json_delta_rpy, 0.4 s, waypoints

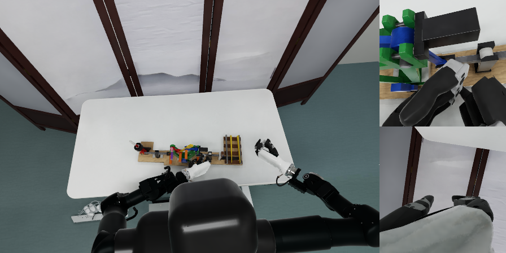R 391 -347 219, 94 -18 -29, 13 97 -18, 26, tips -18 139 186, -14 181 189, -25 143 149, -46 148 144, -68 151 138. L 376 -52 49, 62 11 -77, -15 -96 -25, 12, tips 45 124 189, 46 178 195, 49 130 149, 69 135 140, 89 138 130. Camera -7 12 1143, 47 -3 -88, -7 -100 0

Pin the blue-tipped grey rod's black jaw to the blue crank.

{"right": {"position": {"x": 0.0, "y": -0.1, "z": 0.0}, "grip": 0.29, "thumb": {"thumb_x": 0.0, "thumb_y": 0.1, "thumb_z": 0.0}, "index": {"index_x": 0.0, "index_y": -0.4, "index_z": 0.0}, "middle": {"middle_x": 0.0, "middle_y": 0.0, "middle_z": -0.1}}, "left": {"position": {"x": 5.3, "y": 1.2, "z": 0.8}, "rotation": {"roll": 0.2, "pitch": -0.2, "yaw": 0.2}, "grip": 0.00, "thumb": {"thumb_x": 0.0, "thumb_y": -0.4, "thumb_z": 0.1}, "index": {"index_x": 0.0, "index_y": -0.1, "index_z": 0.0}}}
